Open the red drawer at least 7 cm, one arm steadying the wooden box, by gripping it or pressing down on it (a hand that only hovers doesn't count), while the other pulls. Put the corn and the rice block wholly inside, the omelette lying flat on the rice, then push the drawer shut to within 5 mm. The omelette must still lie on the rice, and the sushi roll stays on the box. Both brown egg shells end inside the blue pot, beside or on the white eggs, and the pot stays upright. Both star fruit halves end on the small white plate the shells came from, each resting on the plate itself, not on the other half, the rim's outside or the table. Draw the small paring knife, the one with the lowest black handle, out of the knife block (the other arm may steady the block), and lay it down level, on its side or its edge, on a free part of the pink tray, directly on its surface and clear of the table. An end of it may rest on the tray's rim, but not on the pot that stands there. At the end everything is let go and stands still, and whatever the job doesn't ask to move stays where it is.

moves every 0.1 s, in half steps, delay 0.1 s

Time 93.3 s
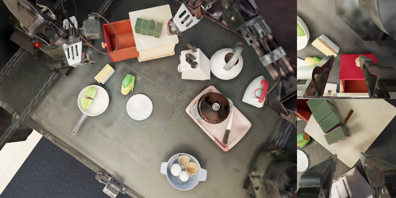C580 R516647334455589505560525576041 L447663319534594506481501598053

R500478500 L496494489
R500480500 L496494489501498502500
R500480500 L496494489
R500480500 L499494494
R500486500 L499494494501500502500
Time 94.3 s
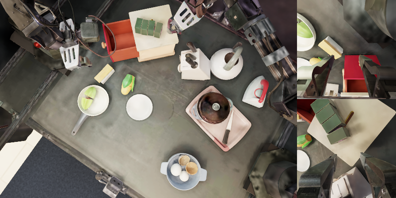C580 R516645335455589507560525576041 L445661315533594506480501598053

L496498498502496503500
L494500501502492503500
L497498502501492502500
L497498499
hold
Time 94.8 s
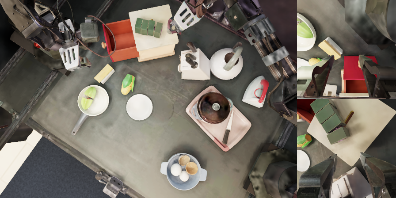C580 R516645334455589507560525576041 L445661315531595507477500597053

hold
hold
hold
R497498495499498498500
R486496480502494496500
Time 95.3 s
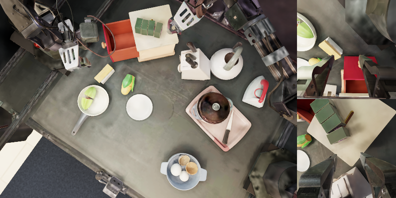C580 R516645334455589507560525576041 L444661315531595508476500597053

R470494460507486492500
R453488435512478488500
R435484404517468485500
R430484384522462482500
R433484365526456480500
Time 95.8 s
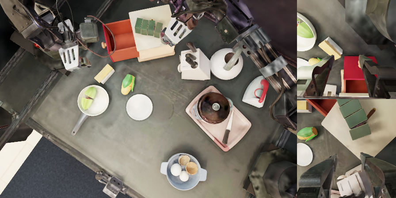C580 R510643323461592508551515584041 L444661315531595508476500597053

R441482351529450478500
R452486338531446477500
R466486330535440477500
R480488324538436478500
R495494320539432480500
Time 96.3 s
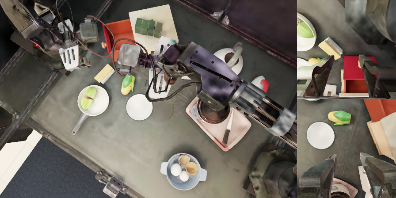C580 R499637288470594516513488598041 L444661315531595508476500597053

R512498326540430481500
R527504332540428481500
R537508342541426483500
R546514353540426486500
R552522368539428487500
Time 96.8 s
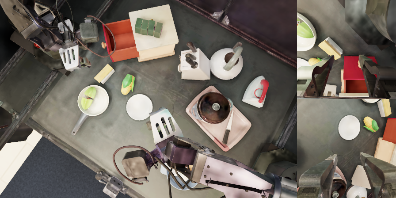C580 R504633250468590528458460582041 L444661315531595508476500597053

R556526382538432489500
R558532397533436490500
R554534413530442492500
R549536430527448491500
R541538444523458491500
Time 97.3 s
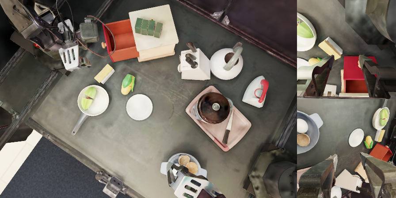C580 R516634226455584531426445540041 L444661315531595508476500597053

R529534458518468492500
R517532474512478493500
R507528489508488493500
R500526496505496493500
R499526498504498491500
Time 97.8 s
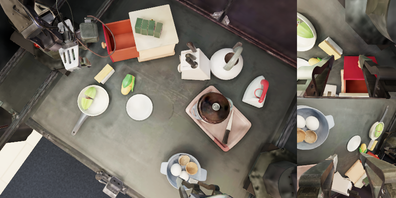C580 R522636220449581529421442520041 L444661315531595508476500597053

R498526497502498492500
R499526498502498492500
R499526498502498492500
R497524499502500492500
R499516498
R499506498
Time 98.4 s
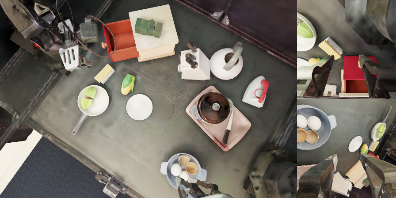C580 R522638220451582530419444519041 L444661315531595508476500597053

hold
hold
hold
hold
hold
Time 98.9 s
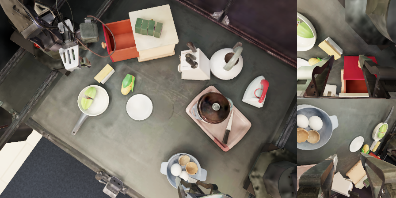C580 R522639219452582530419445519041 L444661315531595508476500597053

L500500500500502500500
L500500500501504502500
L500500500501508502500
L502500499504512502500
L502502499505516504500
L502502499507520505500
L502502499507524505500
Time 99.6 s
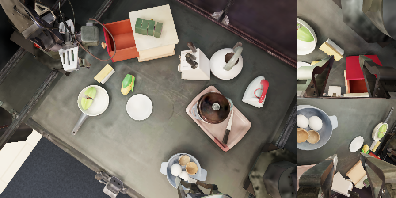C580 R522639219452582530419445519041 L445661315530595507486497599053

L503502498507526505500
L503504498510530506500
L503504498511532507500
L502504496511536507500
L504504495511538507500
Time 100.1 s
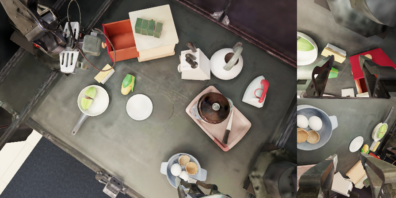C580 R522639219452582530419445519041 L445661314528596508511489599053

L504504495512540509500
L506504494511542510500
L507504496511544510500
L507504496511546510500
L506504494511546510500
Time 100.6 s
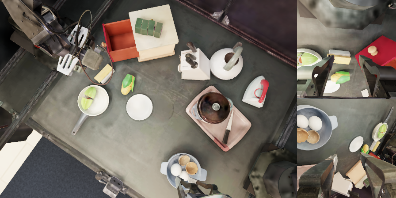C580 R522639219452582530419445519041 L446662313523597508545481587053

L508506493510548508500
L509506492508548509500
L509506492509548511500
L509506492509550511500
L509506492508550509500
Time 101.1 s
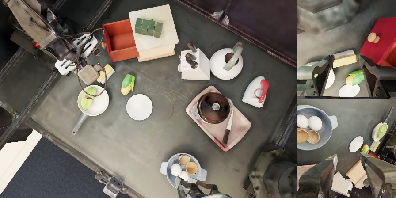C580 R522639219452582530419445519041 L448664311519598509578479559053

L511506491506550510500
L511506491506550510500
L512506493505548509500
L511506491505548509500
L511506491503548510500
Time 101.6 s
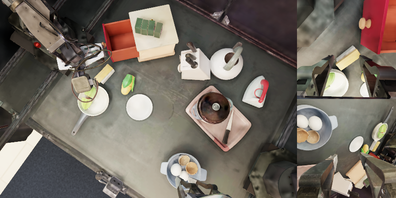C580 R522639219452582530419445519041 L450665310515599509597484520053

L511508491503546510500
L511508491502544508500
L511506491502542508500
L509506492502542508500
L509506495502540508500
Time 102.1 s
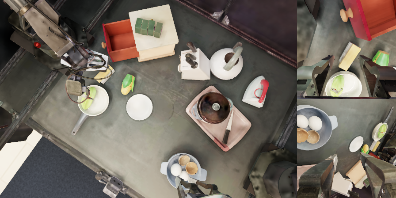C580 R522639219452582530419445519041 L452667308511599509598491481053

L508506493500536507500
L508506493500532507500
L508506493500530507500
L507506496500528504500
L507504496499526505500
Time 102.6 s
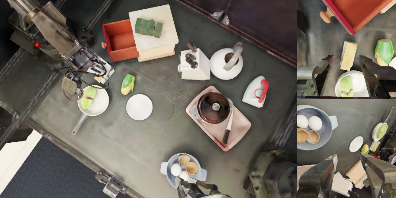C580 R522639219452582530419445519041 L454669307507599508589497454053

L504504495498522504500
L502502496498518504500
L502502496499514503500
L503500498498508501500
L500500500
